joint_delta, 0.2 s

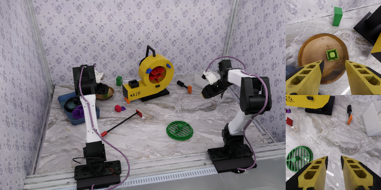R joints -8 68 47 -37 -21 -29, 302 -285 147, 54 28 -79, 45 -89 -1, 29. L joints 3 128 92 -20 31 21, 546 260 60, 52 -47 -71, -51 -84 19, 48. Camera -735 226 941, 80 -13 -58, -16 -99 0

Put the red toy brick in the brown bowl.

R500500500500500500499 L486372396482489580501
